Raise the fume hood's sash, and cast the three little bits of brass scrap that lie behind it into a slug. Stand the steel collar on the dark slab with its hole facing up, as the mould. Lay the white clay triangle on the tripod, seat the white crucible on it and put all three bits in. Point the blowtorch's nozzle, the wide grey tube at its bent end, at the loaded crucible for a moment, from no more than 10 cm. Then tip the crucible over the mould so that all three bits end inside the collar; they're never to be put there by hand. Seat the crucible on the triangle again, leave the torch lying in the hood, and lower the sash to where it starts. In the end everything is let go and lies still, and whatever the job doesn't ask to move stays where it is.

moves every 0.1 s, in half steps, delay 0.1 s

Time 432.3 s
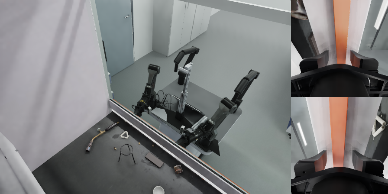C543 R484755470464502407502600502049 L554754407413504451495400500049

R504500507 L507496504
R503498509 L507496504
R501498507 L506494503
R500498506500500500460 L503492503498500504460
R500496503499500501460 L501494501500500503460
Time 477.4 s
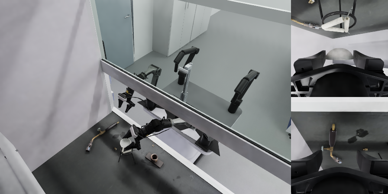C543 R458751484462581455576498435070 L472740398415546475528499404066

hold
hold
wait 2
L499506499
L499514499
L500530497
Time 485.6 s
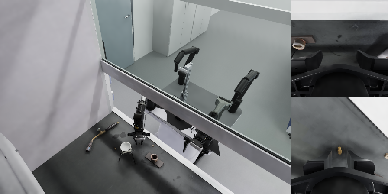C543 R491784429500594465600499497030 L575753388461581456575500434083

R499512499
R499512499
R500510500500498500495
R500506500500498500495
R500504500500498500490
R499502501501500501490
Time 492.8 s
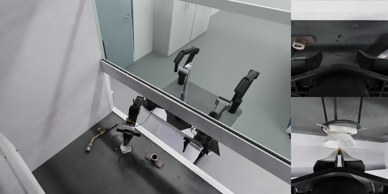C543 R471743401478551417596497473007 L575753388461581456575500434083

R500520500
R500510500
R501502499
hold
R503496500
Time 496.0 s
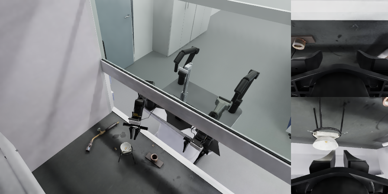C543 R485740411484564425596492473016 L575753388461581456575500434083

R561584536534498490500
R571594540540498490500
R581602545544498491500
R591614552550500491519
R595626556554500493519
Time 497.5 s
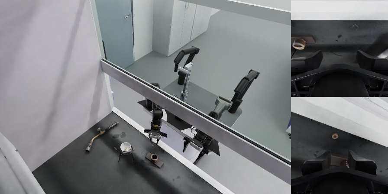C543 R519773424494591460596494472034 L575753388461581456575500434083

R490538521515500505500
R490538521515500505500
R492532518514500506500
R494524514511500503500
R495512510507500502500
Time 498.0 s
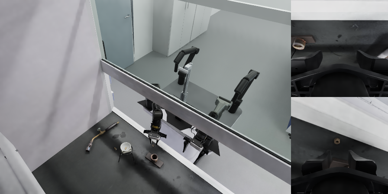C543 R518777426492593464596497471034 L575753388461581456575500434083

R497504506
R500502503
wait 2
R500506500
R500512497
R500526494
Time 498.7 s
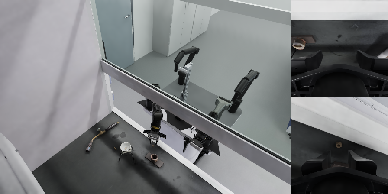C543 R517779427492594467596498471034 L575753388461581456575500434083

R497536489499502501500
R499536487
R498530486
R500518489
R500508492
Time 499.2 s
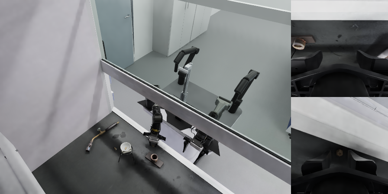C543 R517785426491594468596499471034 L575753388461581456575500434083

R500502492
R500502494
R500502494
R500502494
R502502496
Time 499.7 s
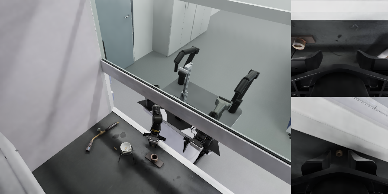C543 R517785426491594467596499471034 L575753388461581456575500434083

hold
R500502497499502499495
R499502499500500500495
R500502500500500500490
R500500503500500500490
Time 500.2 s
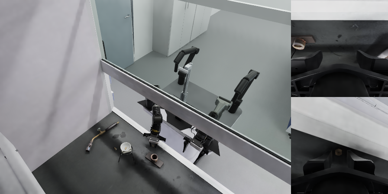C543 R517785425491593466596498470027 L575753388461581456575500434083

R500502503501500499490
R499502501501500499490
R497500503503500500491
R497500503503502500493
R497500503501502499494
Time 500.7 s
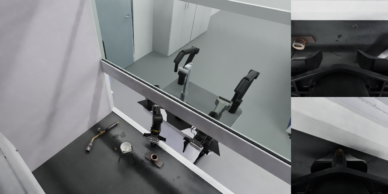C543 R517785425491593465596498471013 L575753388461581456575500434083

R497500503501500499495
R497500503501500501495
R500500503501500501505
hold
hold
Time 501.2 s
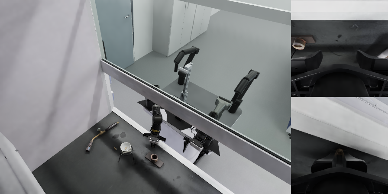C543 R517785425491593466595498470012 L575753388461581456575500434083

hold
R502476493496500498500
R503450483492500500500
R489414477484500498500
R478382474476500498500
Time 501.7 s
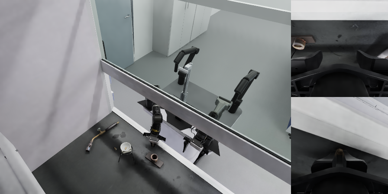C543 R516782425490594466595499470012 L575753388461581456575500434083

R449366469466498499500
R429352466456498500500
R416346458449498504500
R415344451443498507500
R424350448442496508500
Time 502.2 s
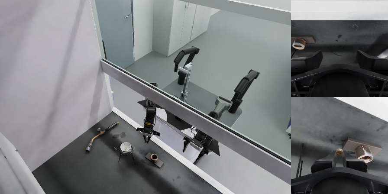C543 R501762420488586450595495469012 L575753388461581456575500434083

R431354450442496511500
R439360453445496511500
R445362453446496513500
R447362456447496514500
R447362456449498516500
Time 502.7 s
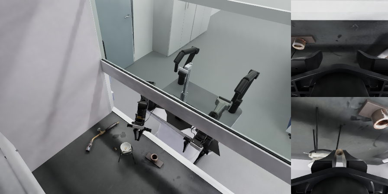C543 R488747414484573433596494471012 L575753388461581456575500434083

R443368457450498517500
R440376457450498517500
R442408450456498517500
R448432445461498515500
R466452447469498510500
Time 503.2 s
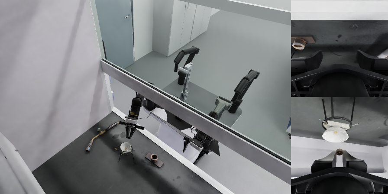C543 R474734407478557421596499472012 L575753388461581456575500434083

R481460454476498506500
R495464466479498504500
R501466475480498502500
R503456483480498502500
R505446485479498504500
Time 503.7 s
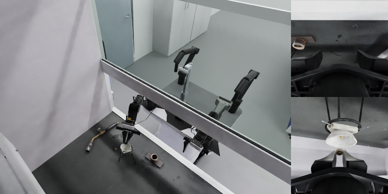C543 R471740403477558422596500472012 L575753388461581456575500434083

R503442486477498502500
R505440487477498502500
R505438487476498504500
R505438487476498504500
R503442489479498504500
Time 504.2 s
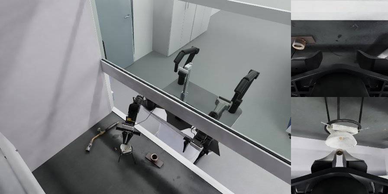C543 R471740402478557421596499472012 L575753388461581456575500434083

R503452494483500502500
R503464497489500503500
R501474499493500501500
R501486499
R501496499
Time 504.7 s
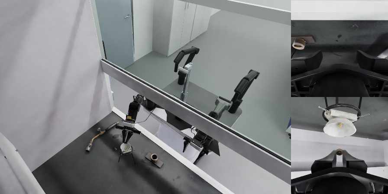C543 R471733401477550416596499473012 L575753388461581456575500434083

hold
R503506500
R501504501
R500506500
R500504500
R500504500
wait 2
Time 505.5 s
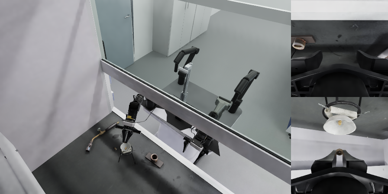C543 R471733401477550416596499473012 L575753388461581456575500434083

hold
R501512499
R501520499
R500536497
R499546499
R499546499
R499542499
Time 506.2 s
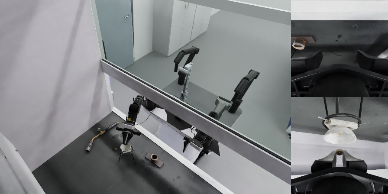C543 R471740401477552417596498473012 L575753388461581456575500434083

R499532499
R499524499
R500514500
R500506500
hold
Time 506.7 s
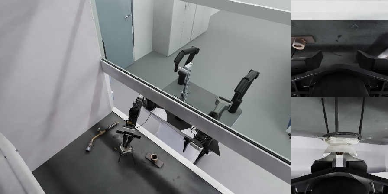C543 R471747401477551417596498472012 L575753388461581456575500434083

hold
hold
hold
R500498503499500501514
R501500501499500501509
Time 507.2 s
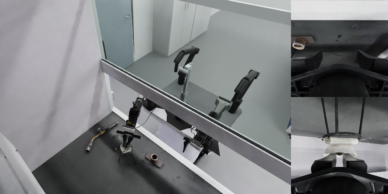C543 R471747401477551417596498472015 L575753388461581456575500434083

hold
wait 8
R500488500499500501500
R500474500496500501500
R501458504
R503440509494500503500
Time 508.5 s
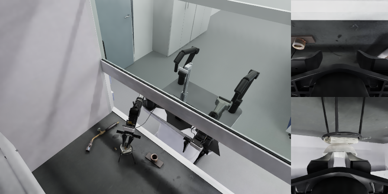C543 R471746401477549416596498472022 L575753388461581456575500434083

R504444518500500500500
R505456528504500499500
R506472544510502496500
R507480557516504493500
R504508557519506491500
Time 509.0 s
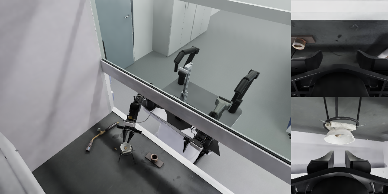C543 R473736406478551417596498472022 L575753388461581456575500434083

R499538554521508491500
R487560545521512491500
R479570539523514492500
R471568533521516491500
R468564530521518491500
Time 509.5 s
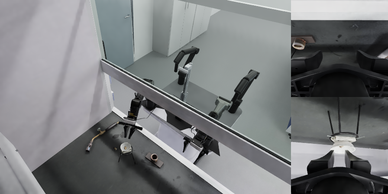C543 R473744415476562425594496466022 L575753388461581456575500434083

R465562527519520491500
R461564526519520491500
R460564522519520491500
R457564519519522493500
R454568516519524493523
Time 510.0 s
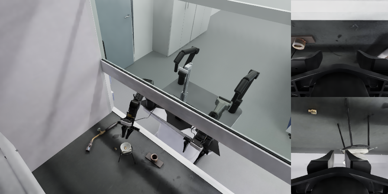C543 R467750420471568433588493454022 L575753388461581456575500434083

R450568514519524493523
R447568514519526493512
R446566516519526493500
R446566516517528495500
R447566517517528495500
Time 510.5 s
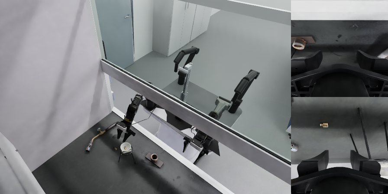C543 R460759422465574442581493441044 L575753388461581456575500434083

R450566517518526496500
R453566517517522498500
R459560514516518499500
R464556512516514499500
R471548511514510500500
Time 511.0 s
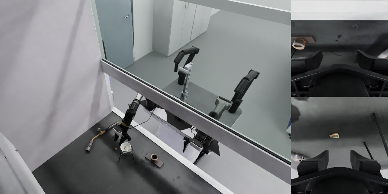C543 R453770422460578452571494430044 L575753388461581456575500434083

R477542511513506502500
R481534512513506502500
R484528512511504503500
R484522512511504503500
R484518512510502502500
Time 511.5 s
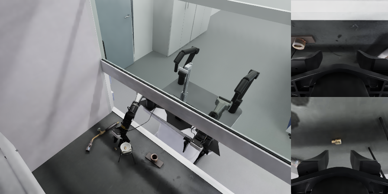C543 R452774422460579454570495429044 L575753388461581456575500434083

R487516512510502502500
R487514512508502503500
R488514511508502503500
R488514511508502503500
R490514512508502503500
R491510511507502502500
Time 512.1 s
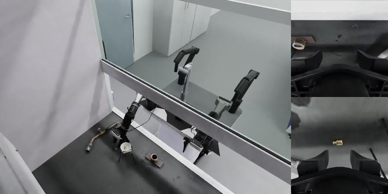C543 R451776423459580456570496428044 L575753388461581456575500434083

R494504508
R498502504
hold
hold
hold
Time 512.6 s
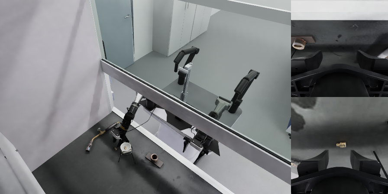C543 R450776424458580458569498428044 L575753388461581456575500434083

hold
R497498491497500500500
R492498483496500501500
R486512477
R482528473
R484538477
R485538481
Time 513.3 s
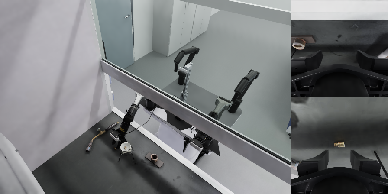C543 R448781420458580458569498428044 L575753388461581456575500434083

R492528488500502500500
R494520494
R497508497
R499504499
R500504500
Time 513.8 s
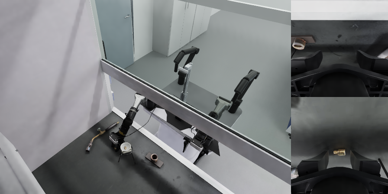C543 R447784419457580459568499427044 L575753388461581456575500434083

R501504499
R501504499
R500504500
R501504501500498500495
R501504501501498499495
R501504501501500499490
R501504504501500499490
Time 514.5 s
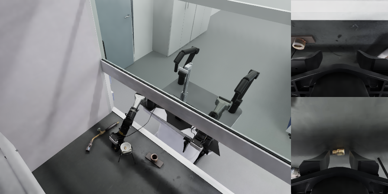C543 R447785419457580457569498427036 L575753388461581456575500434083

R501504504501500499490
R501504504501500499490
R501504504501500499490
R501504504501500499490
R501504504501500499490
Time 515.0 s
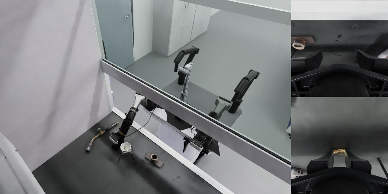C543 R447784419457580457569498427022 L575753388461581456575500434083

R500504503501500499495
R500502503501500499495
R500502503501502499495
R500502503501502499505
hold
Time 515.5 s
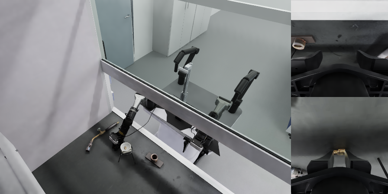C543 R447785419458580457569498428022 L575753388461581456575500434083

hold
R497488497499502501500
R497472491496502501500
R500470497497500500500
R503468500500500500500
R507450499494494503500
R511432497491492505500
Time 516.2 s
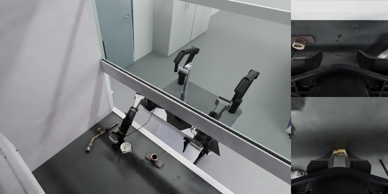C543 R447784422459583462568500426022 L575753388461581456575500434083

R517418498484488507500
R521414499483486508500
R525418501480484508500
R527422499479482509500
R528422498476482509500
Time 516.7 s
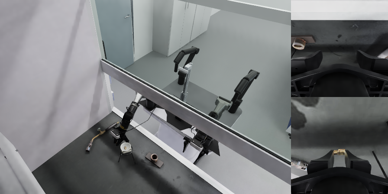C543 R451774425461581456573497431022 L575753388461581456575500434083

R531422498474482511500
R535420500471480513500
R537418501469478513500
R544412500464476515500
R550406497463476516500
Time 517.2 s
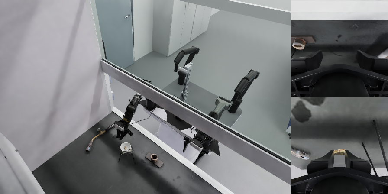C543 R457763430463573443580494440022 L575753388461581456575500434083

R551386484458474520500
R552368473454474521500
R552352448456472523500
R551344429457472521500
R543366421466476519500
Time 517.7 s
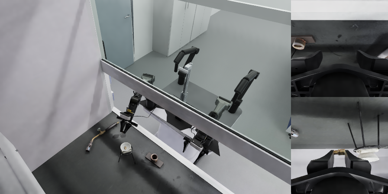C543 R465744428466557425589493455022 L575753388461581456575500434083

R535388420473480515500
R526424423481484509500
R520446426487486507500
R519452430489486505500
R520450431487486507500
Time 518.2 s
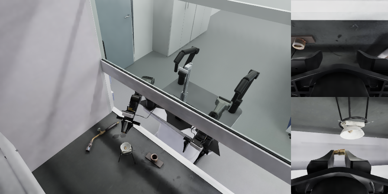C543 R469732416471551419593497464022 L575753388461581456575500434083

R520450434484486507500
R519452435484488507500
R516462441484490504500
R516468447484490504500
R513478452486492502500
